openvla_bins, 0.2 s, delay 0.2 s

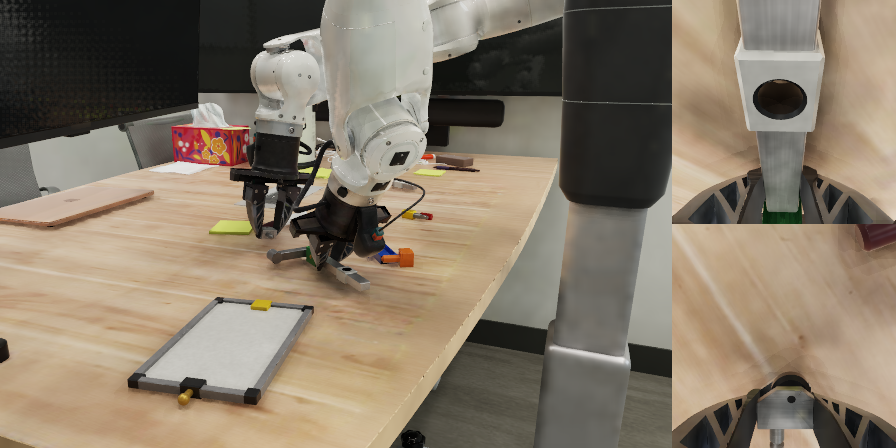R -110 9 903, -14 97 19, 81 1 59, 27. L -16 54 815, -27 67 69, -88 13 -47, 16. Camera 294, 0 -96 -27

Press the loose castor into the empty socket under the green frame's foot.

130 133 126 128 129 128 0 128 129 128 128 128 128 0
